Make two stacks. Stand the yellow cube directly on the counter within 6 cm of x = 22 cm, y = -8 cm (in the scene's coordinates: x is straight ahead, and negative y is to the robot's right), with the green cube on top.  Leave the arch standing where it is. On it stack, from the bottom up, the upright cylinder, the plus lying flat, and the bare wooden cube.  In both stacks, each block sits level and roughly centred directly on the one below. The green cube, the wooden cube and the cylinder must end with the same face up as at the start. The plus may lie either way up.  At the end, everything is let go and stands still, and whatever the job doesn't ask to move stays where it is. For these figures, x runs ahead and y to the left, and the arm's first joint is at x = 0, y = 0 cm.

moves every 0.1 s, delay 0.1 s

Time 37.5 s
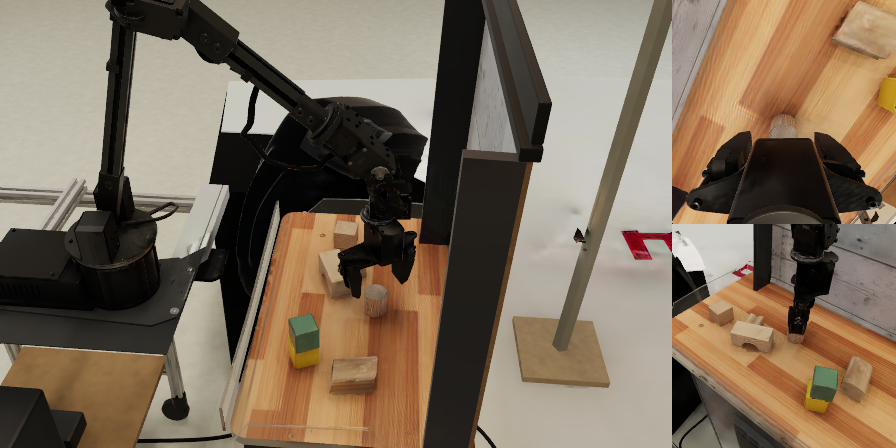C537 R510641408501600498591499542056

R501501502
R501501502
R500501502
hold
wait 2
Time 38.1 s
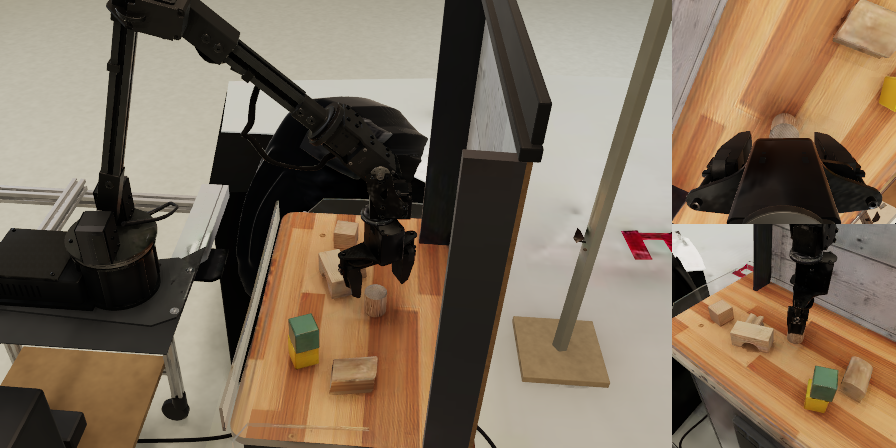C537 R510642408502600498591499542056

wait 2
R500507500
R500515500
R499518500
R498517500
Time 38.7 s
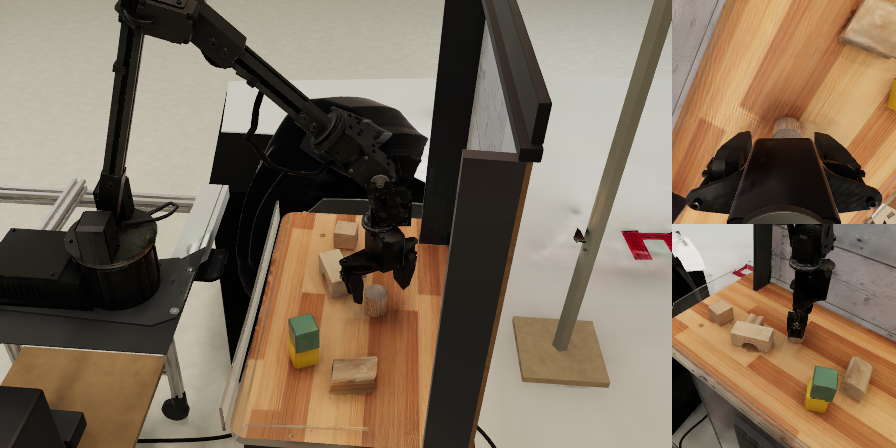C537 R511645408503600498591498542056

R499512500500499501488
R498509500500499501488
R500504500500500500463
R499502500500500501469
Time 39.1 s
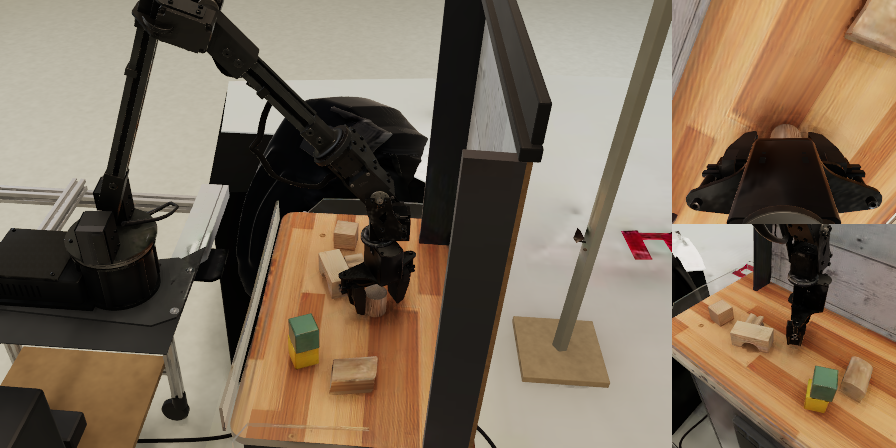C537 R511650408502600498591499542039

R499501500500499501482
R499500500500499500488
R499501500500500500488
R499501500500500501488
R502490500500497500490
R505480499500494500490
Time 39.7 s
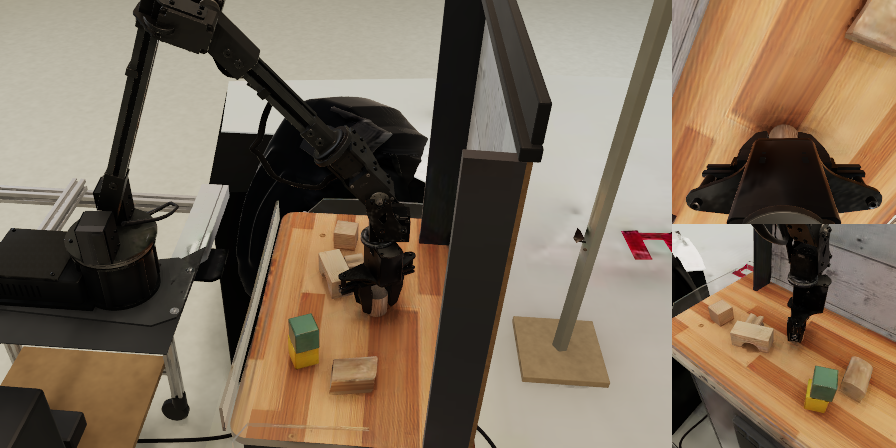C537 R511650408502600498591499542027

R499472502500490500490
R495468506500487498490
R491470511500486498490
R487475514500486499490
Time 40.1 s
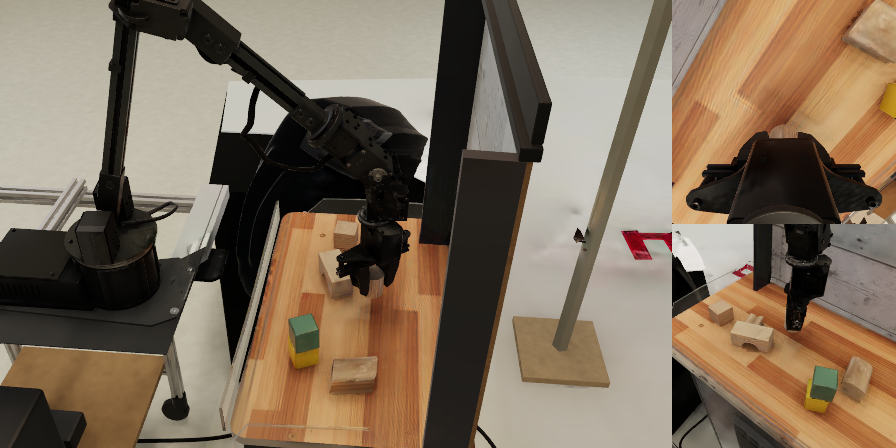C537 R509641410501600498584500554027

R490486509500491499490
R497493503
R499497500
R499497500
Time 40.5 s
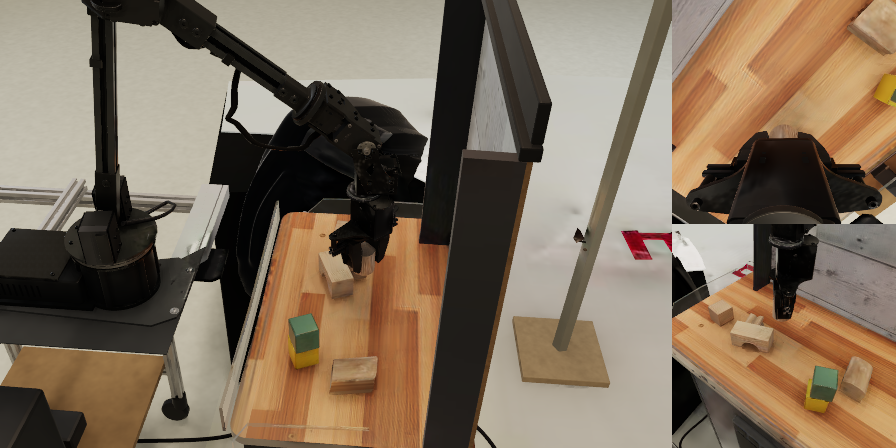C537 R506637413502600498579500562027

R499497500
R499498499
hold
hold
hold
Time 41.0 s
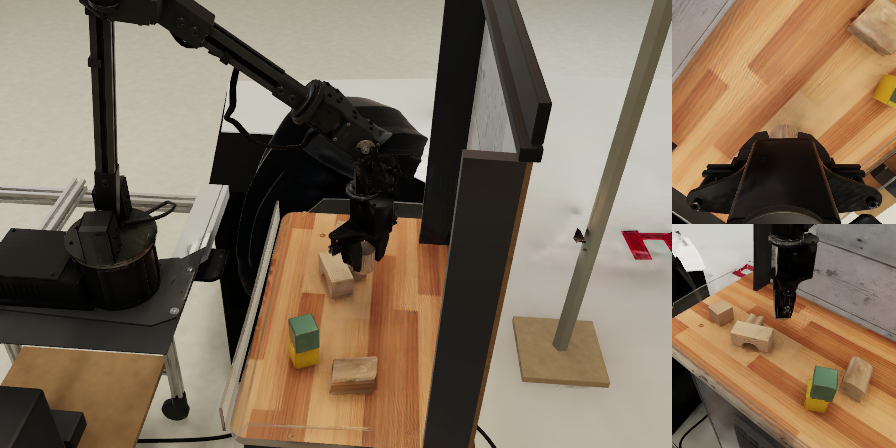C537 R506637413502600499578499562027

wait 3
R496496505500493500490
R491493509500487501490
R488492512500484500490
R487493514500483499490
R487500514500484500490
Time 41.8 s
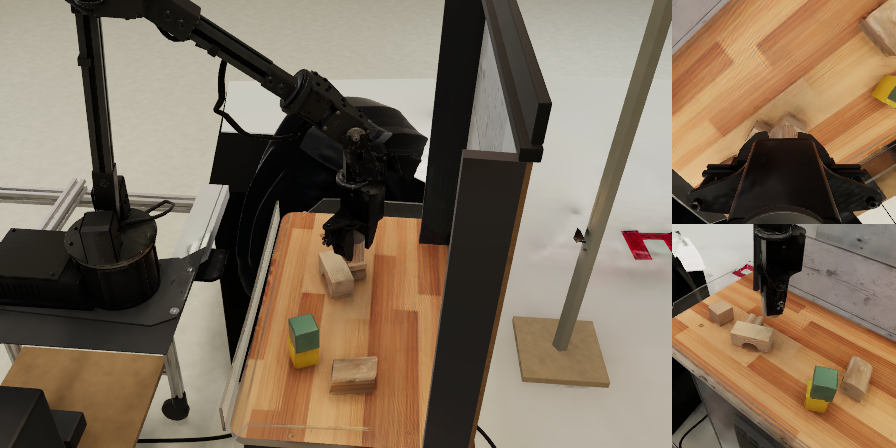C537 R502634417502600499563500578027

R489506515500484500490
R494506509500491500490
R498509504501492499490
R500512502501490498490
